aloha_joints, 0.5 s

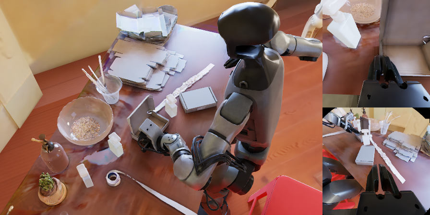R joints 37 -42 -17 -5 34 -27 64, 123 -225 104, 60 69 -40, 76 -65 0, 4. L joints -22 71 -58 -18 -72 -7 36, 271 183 24, 78 -8 -62, -10 -100 0, 6. Camera -60 646 1005, 28 -51 -81, -88 -48 0
[-0.381, 1.243, -1.009, -0.318, -1.252, -0.124, 0.630, 0.07, 0.642, -0.739, -0.293, -0.085, 0.598, -0.469, 1.112, 0.05]

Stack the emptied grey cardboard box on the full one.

[-0.380, 1.437, -0.960, -0.508, -1.349, -0.098, 0.624, 0.03, 0.642, -0.739, -0.293, -0.085, 0.598, -0.469, 1.112, 0.04]
